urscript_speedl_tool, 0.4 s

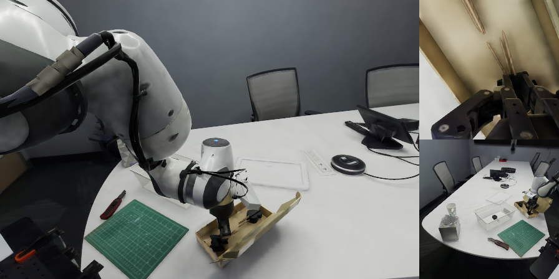R -8 598 478, 0 100 0, 14 0 -99, 18. Camera 631, -4 46 89, 100 9 0

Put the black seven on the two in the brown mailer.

speedl(in_tool([0.002, -0.002, 0.002, 0.00, 0.00, 0.00]), a=5)
rq_move(155)
